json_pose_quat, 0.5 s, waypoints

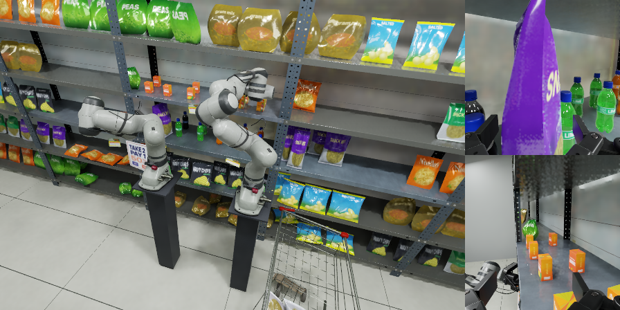R 415 24 921, 24 97 -5, 97 -24 -2, 88. L 477 555 548, 79 -61 0, -61 -79 1, 88. Camera -1075 -414 1415, 81 18 -56, 26 -96 6
{"right": {"position": [0.415, 0.024, 0.921], "rotation": [0.429, -0.574, -0.442, -0.539], "gripper": 0.088}, "left": {"position": [0.477, 0.555, 0.548], "rotation": [0.232, 0.670, -0.227, 0.668], "gripper": 0.088}}

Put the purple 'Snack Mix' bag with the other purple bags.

{"right": {"position": [0.416, 0.024, 0.922], "rotation": [0.430, -0.574, -0.442, -0.539]}, "left": {"position": [0.490, 0.546, 0.548]}}
